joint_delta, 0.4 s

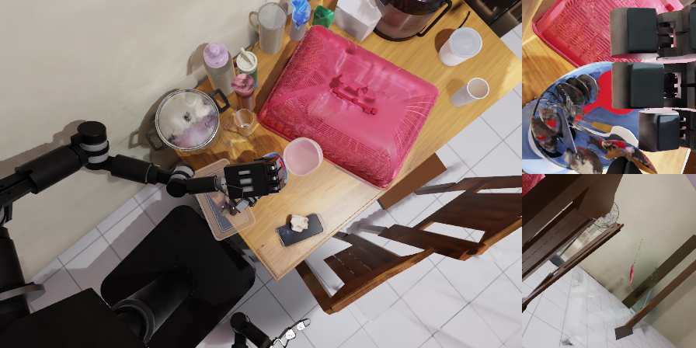R joints 96 -74 -122 -49 87 -127 -9, 342 -470 185, 93 -1 -35, 2 100 1, 114, tips -112 -40 144, -162 -174 130, -136 -195 131, -110 -215 123. L joints -135 -66 -23 68 -99 25 -106, 596 -7 229, 31 8 -95, 95 -4 31, 0, tips -113 75 122, -93 91 109, -56 89 99, -33 107 98. Camera 507 -60 1286, 8 8 -99, 69 -72 0

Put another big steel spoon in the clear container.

Ri500500500m500500500r500501500 L513503485606309550719500i499501500m500500499r500500500
